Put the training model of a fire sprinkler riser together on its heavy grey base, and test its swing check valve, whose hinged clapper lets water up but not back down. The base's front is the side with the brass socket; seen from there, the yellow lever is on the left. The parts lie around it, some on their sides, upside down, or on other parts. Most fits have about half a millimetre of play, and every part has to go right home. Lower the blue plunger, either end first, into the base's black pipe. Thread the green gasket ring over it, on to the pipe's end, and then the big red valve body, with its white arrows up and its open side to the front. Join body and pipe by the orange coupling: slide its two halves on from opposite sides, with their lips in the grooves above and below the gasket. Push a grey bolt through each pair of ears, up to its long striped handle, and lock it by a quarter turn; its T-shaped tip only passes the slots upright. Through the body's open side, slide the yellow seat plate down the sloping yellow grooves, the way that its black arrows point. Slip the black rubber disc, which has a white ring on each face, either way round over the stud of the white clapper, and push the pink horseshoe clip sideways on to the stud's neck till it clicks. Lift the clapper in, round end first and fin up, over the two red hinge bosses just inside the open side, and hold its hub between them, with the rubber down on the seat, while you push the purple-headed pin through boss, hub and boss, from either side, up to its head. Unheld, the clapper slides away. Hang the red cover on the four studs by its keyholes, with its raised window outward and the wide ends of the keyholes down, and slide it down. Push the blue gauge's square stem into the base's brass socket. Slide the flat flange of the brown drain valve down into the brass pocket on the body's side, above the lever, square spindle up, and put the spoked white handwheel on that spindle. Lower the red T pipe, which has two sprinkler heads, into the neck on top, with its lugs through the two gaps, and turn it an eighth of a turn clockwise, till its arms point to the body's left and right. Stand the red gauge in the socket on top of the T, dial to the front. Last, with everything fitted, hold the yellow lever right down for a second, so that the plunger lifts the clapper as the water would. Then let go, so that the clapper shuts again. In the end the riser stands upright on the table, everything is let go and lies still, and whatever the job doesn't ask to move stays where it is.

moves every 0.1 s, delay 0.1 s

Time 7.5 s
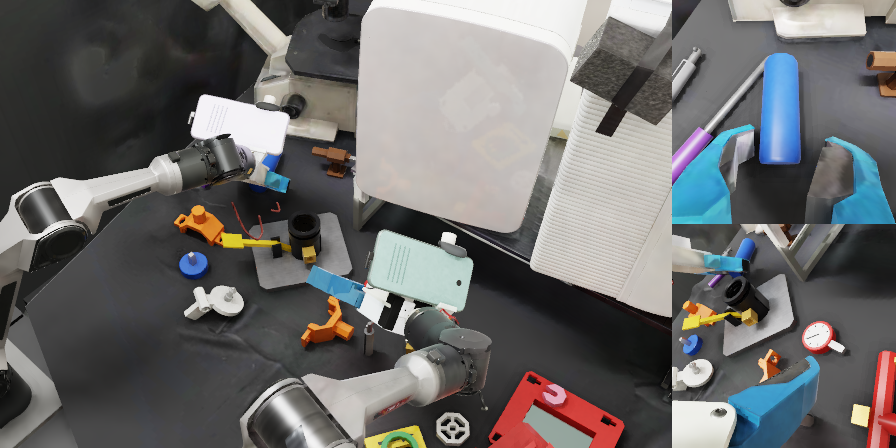C551 R506746418467555577588547504136 L465775497515575564597500477055

L499503502
hold
hold
hold
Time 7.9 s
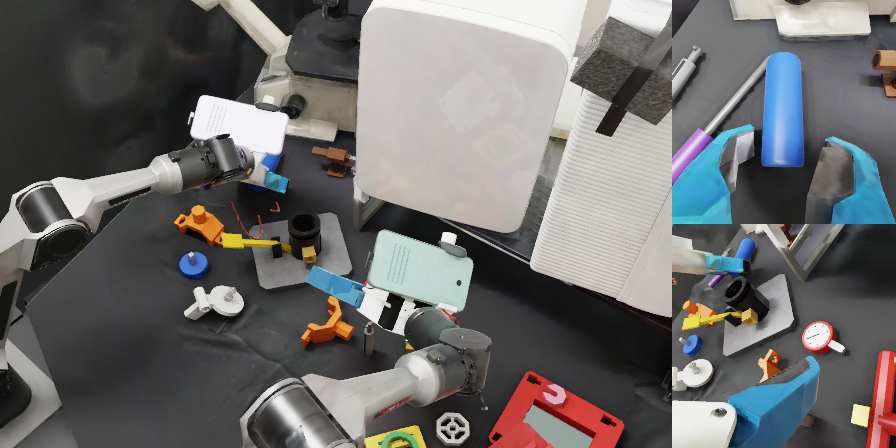C551 R506746418467555577588547504136 L464776497515576564597500477055

L500501500
L500502499
L500503500
L500503500
L500503500
L500504500
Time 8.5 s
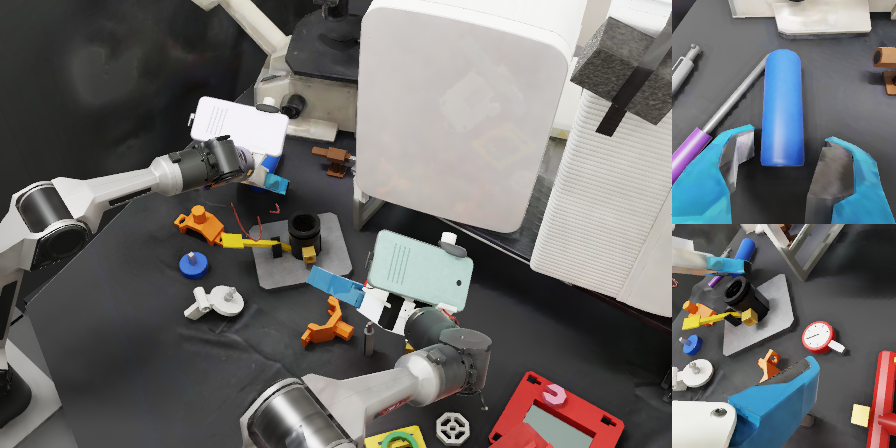C551 R506746418467555577588547504136 L464777497515576564597500476055

L500504500
L500504500
L500504499
L500500500
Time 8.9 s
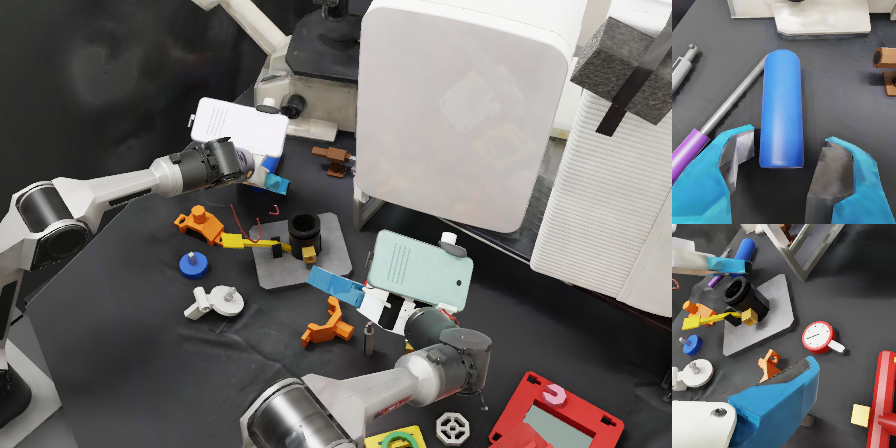C551 R506746418467555577588547504136 L465777498516575564597500476055

hold
hold
hold
hold
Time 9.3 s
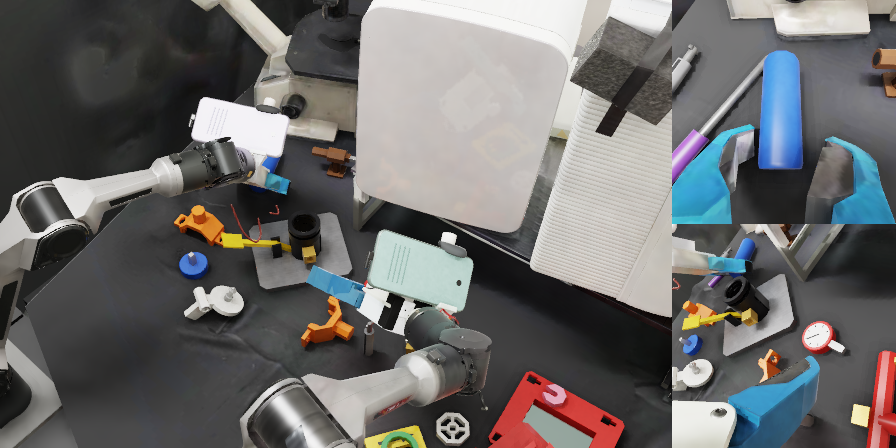C551 R506746418467555577588547504136 L465777498516575564597499476055

hold
hold
hold
hold
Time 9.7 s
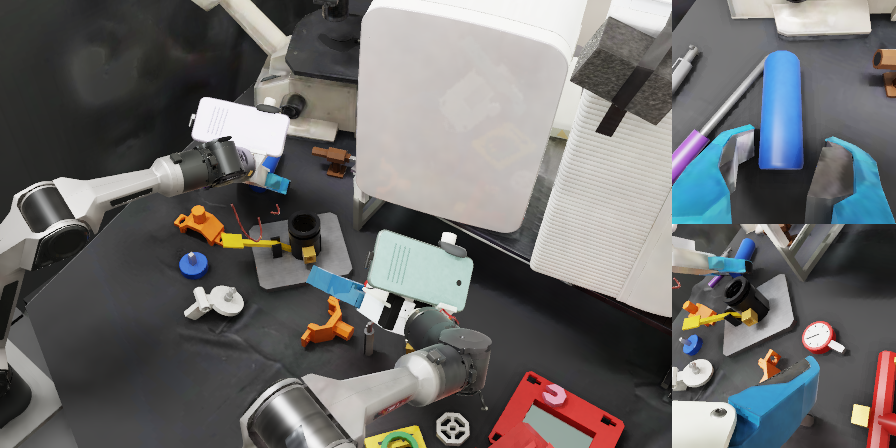C551 R506746418467555577588547504136 L465777498516575564597500477055

hold
hold
L500501500501500500460
L500500500501500500460
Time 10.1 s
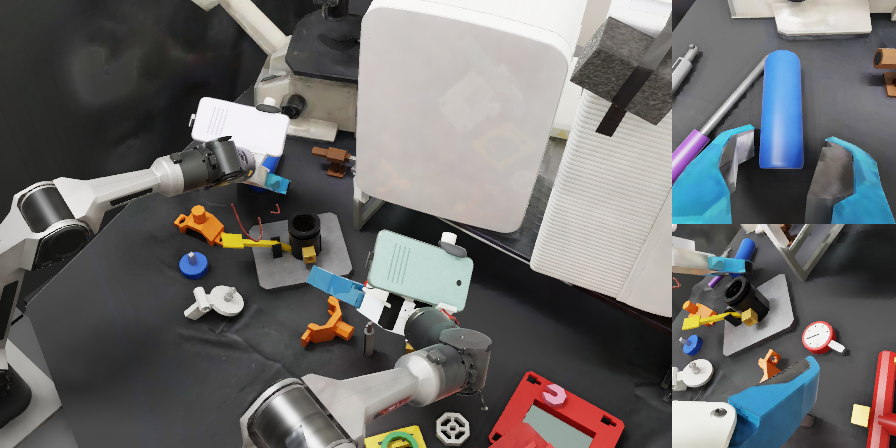C551 R506746418467555577588547504136 L465777498516575564597500477047

L500501499500500500461
L499501500500500500474
L499501500500500500474
L500501500500500500474
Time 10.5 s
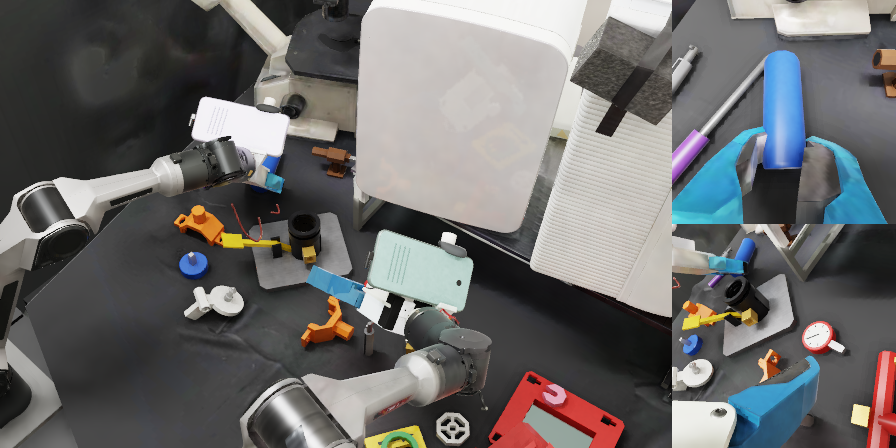C551 R506746418467555577588547504136 L465777498516575564597500477027

L500486499
L499472499
L491463488497497497490
L487455478496494493490
L487452471494490487490
L488452469492487484490
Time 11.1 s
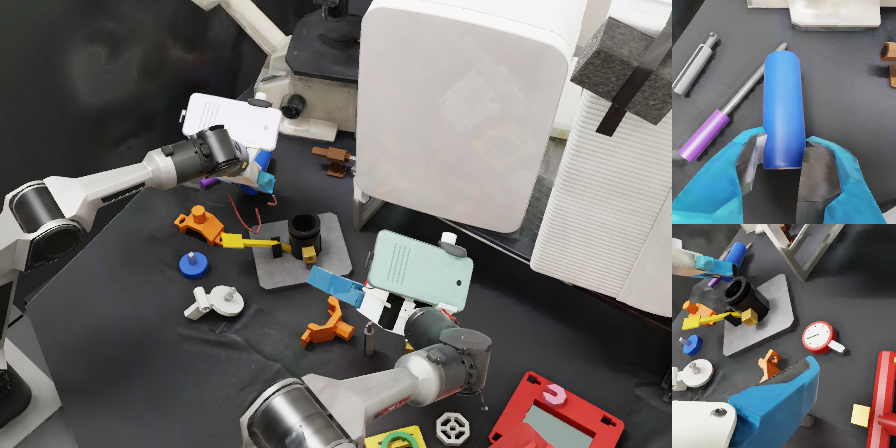C551 R506746418467555577588547504136 L460772492512580559598499482027

L492457470491485482490
L495462472490484482490
L499463475491485480490
L503462478493486477490
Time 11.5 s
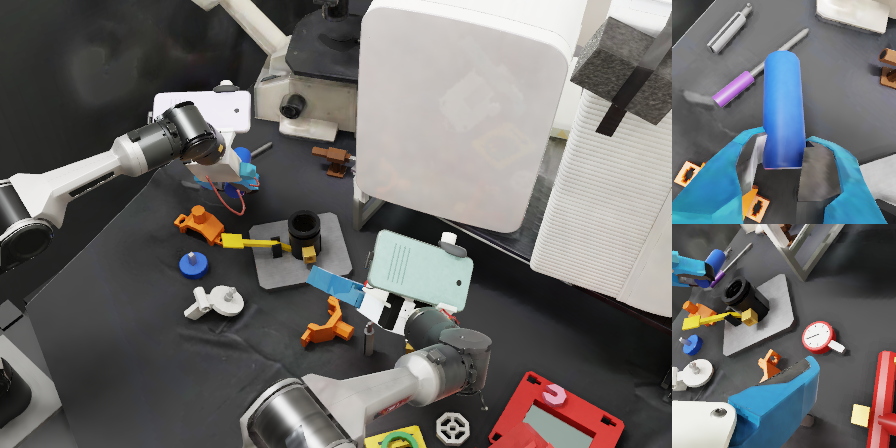C551 R506746418467555577588547504136 L455763481514585551599484500027

L506462481494486476490
L507464482494486476490
L511465484494486476490
L513465485494486475490
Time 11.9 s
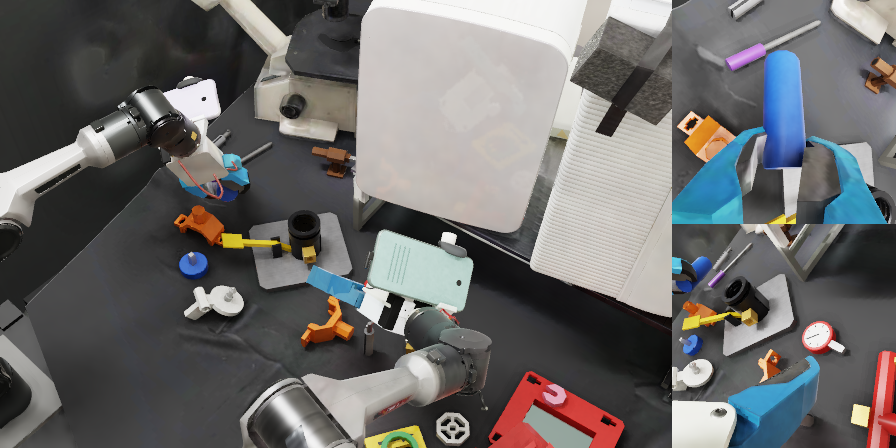C551 R506746418467555577588547504136 L453757473522587544592466520027

L515464487494486475490
L516464488494485475490
L517464489493485476490
L517464489492485476490
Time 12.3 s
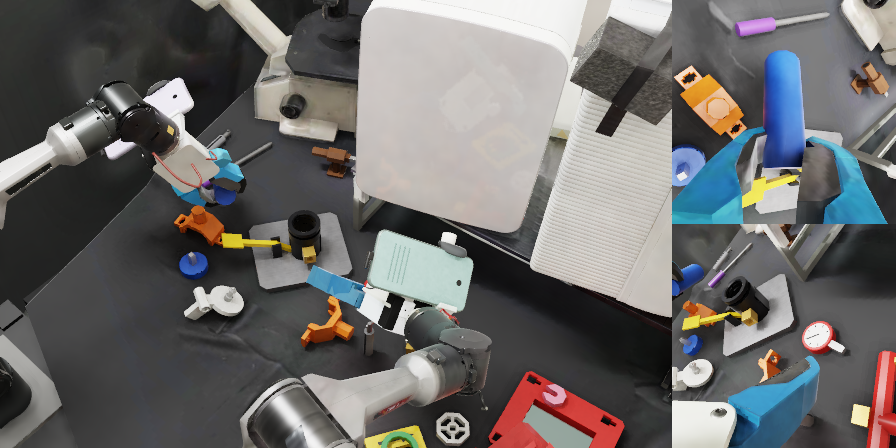C551 R506746418467555577588547504136 L454752467532586539579453540027

L518464490491485477490
L519463490491485477490
L520463490490485478490
L519464490489485478490
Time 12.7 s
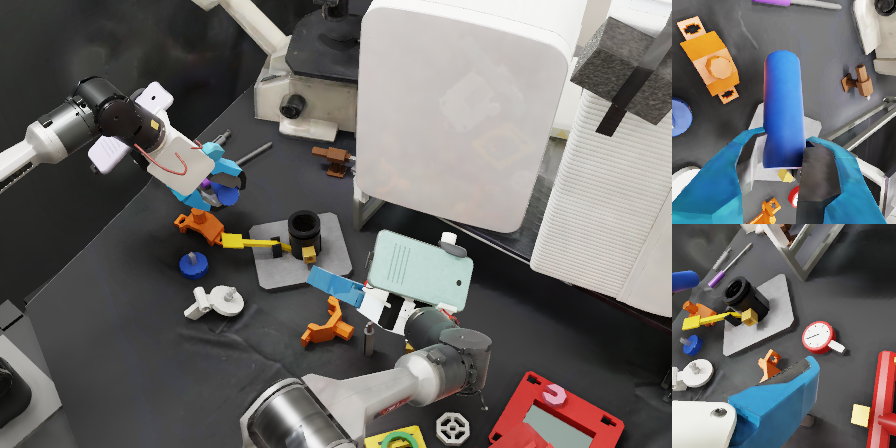C551 R506746418467555577588547504136 L457747462540585534561447559027

L520465491488485479490
L519466490487485479490
L520466491487485480490
L520466490486485481490
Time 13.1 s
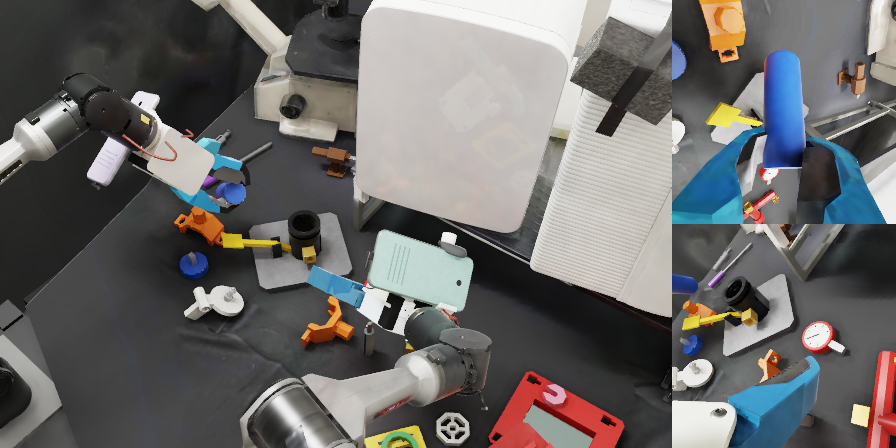C551 R506746418467555577588547504136 L460743458548583528541450576027

L522466491485485482490
L522466492485485482490
L524465494484485482490
L526466496484485483490
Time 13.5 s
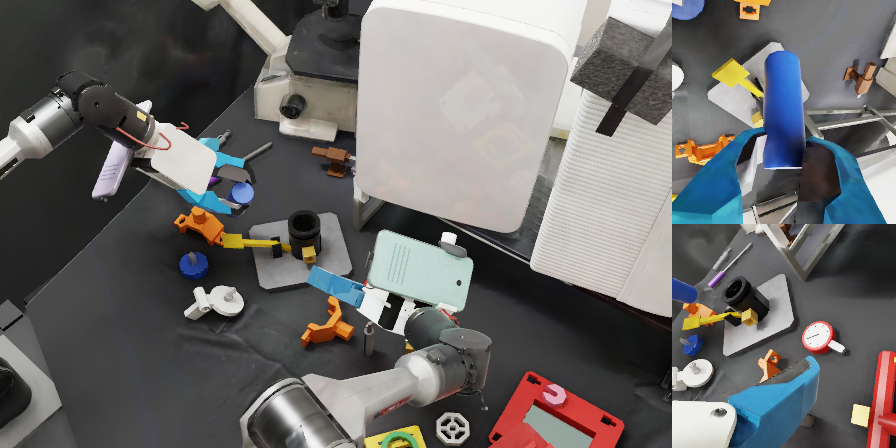C551 R506746418467555577588547504136 L465739454555581520519464592027

L529468497483485483490
L531472499483485484490
L534475502484484483490
L536476505486484482490
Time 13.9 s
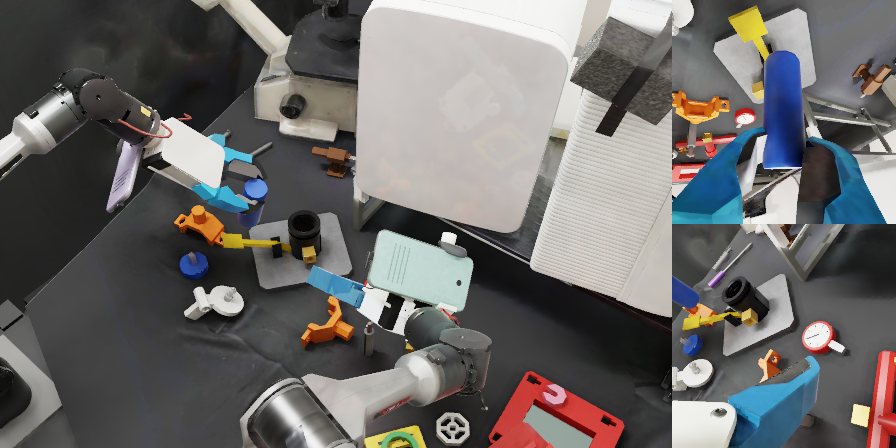C551 R506746418467555577588547504136 L472736452560579514499483599027

L540478511489484482490
L541482513492487483490
L538484513494489485490
L533483513496491487490
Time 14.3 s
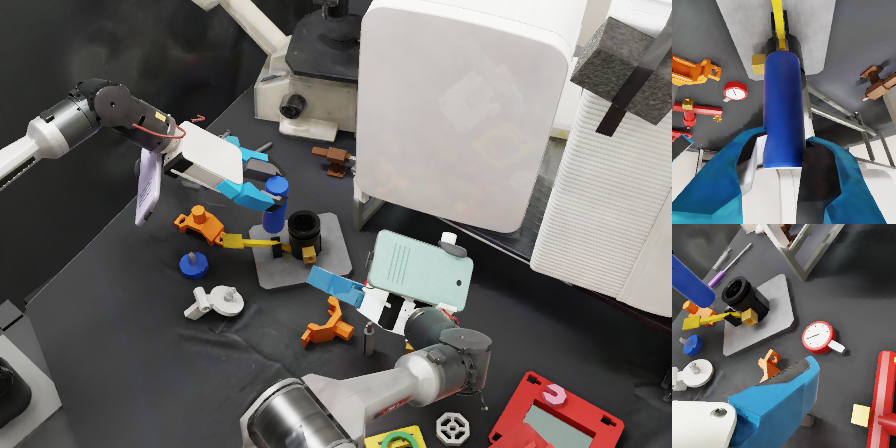C551 R506746418467555577588547504136 L480736454566574514484495599027

L525480510498494489490
L518483507500496491490
L514486505501498492490
L512489504502498493490
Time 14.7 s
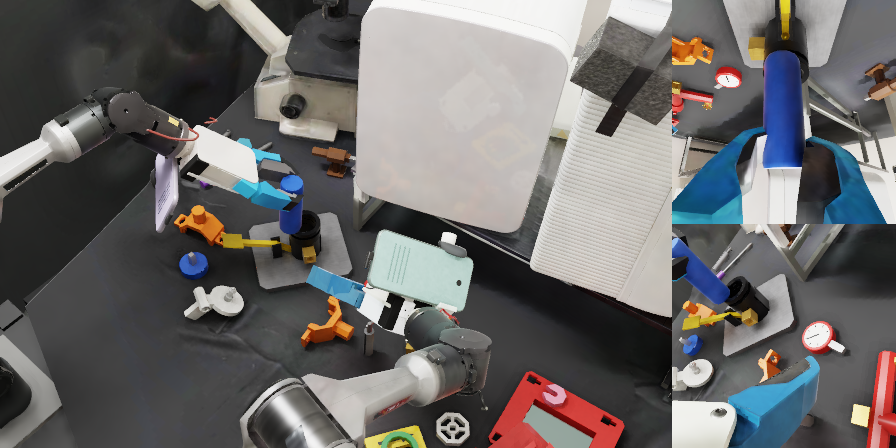C551 R506746418467555577588547504136 L485738456569571515478500598027

L511491503502499494490
L509494502502499495490
L507497501502500496490
L507499500501500497490
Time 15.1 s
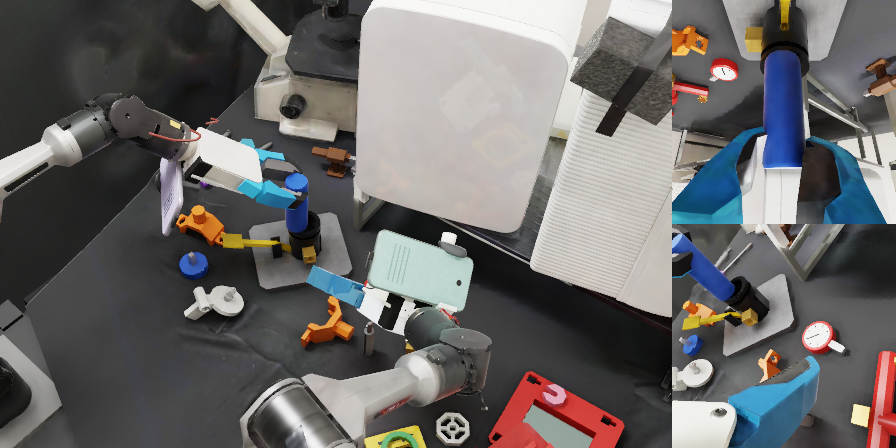C551 R506746418467555577588547504136 L487738457571568517477501597027

L506499500
L505499500
L505498499
L505499499
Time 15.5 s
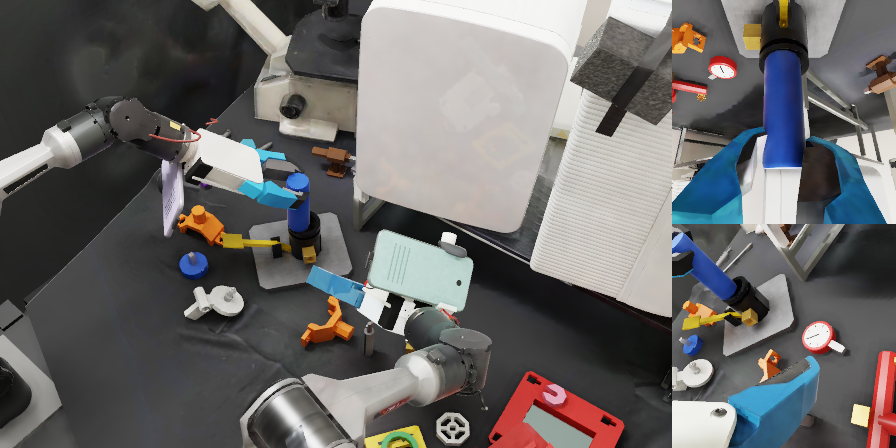C551 R506746418467555577588547504136 L487738457572567517477500597027

L505499499
L505499499
L504499499
L503499499
L503499499
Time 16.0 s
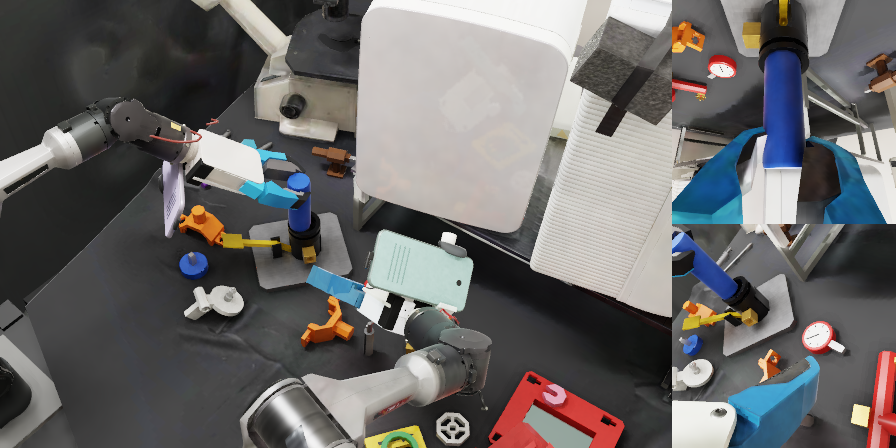C551 R506746418467555577588547504136 L488738457572567517477500597027

L502499499
L502499499
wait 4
L501497500501500499490
L502496500
L503495501502500498490
L503493501503500497490
